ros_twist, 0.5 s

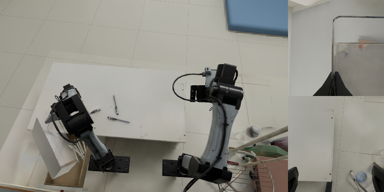R 278 -229 577, 48 1 -88, 4 -100 1, 98. L 170 514 387, -58 78 -23, -77 -62 -16, 2. Camera -104 16 1258, 46 2 -89, 6 -100 1

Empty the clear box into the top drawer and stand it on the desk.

right_twist: {linear: {x: 0.000, y: 0.000, z: 0.000}, angular: {x: 0.00, y: 0.00, z: 0.00}}
right_gripper: {position: 0.098}
left_twist: {linear: {x: -0.001, y: 0.000, z: 0.003}, angular: {x: 0.00, y: 0.01, z: 0.00}}
left_gripper: {position: 0.000}
